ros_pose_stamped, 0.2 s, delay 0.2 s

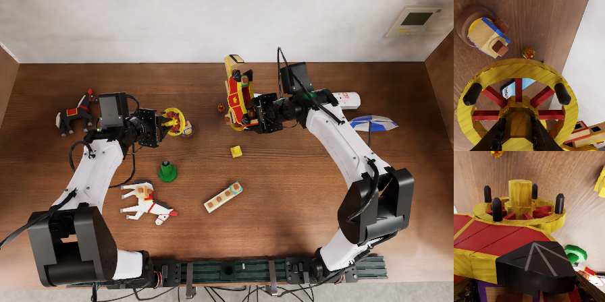R 410 -53 177, 27 62 -73, -86 -19 -47, 47. L 405 183 160, 54 -52 -66, 76 -3 65, 19. Camera 14 29 860, 39 -2 -92, -2 -100 1
right_pose: {position: {x: 0.4101, y: -0.0529, z: 0.1773}, orientation: {x: -0.769, y: 0.525, z: 0.071, w: 0.357}}
right_gripper: {position: 0.0471}
left_pose: {position: {x: 0.4052, y: 0.1828, z: 0.1603}, orientation: {x: 0.714, y: 0.564, z: 0.054, w: 0.410}}
left_gripper: {position: 0.0187}

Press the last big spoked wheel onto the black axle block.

right_pose: {position: {x: 0.4099, y: -0.0526, z: 0.1773}, orientation: {x: -0.769, y: 0.525, z: 0.072, w: 0.358}}
right_gripper: {position: 0.0013}
left_pose: {position: {x: 0.3937, y: 0.1190, z: 0.1775}, orientation: {x: 0.738, y: 0.488, z: 0.021, w: 0.466}}
left_gripper: {position: 0.0000}
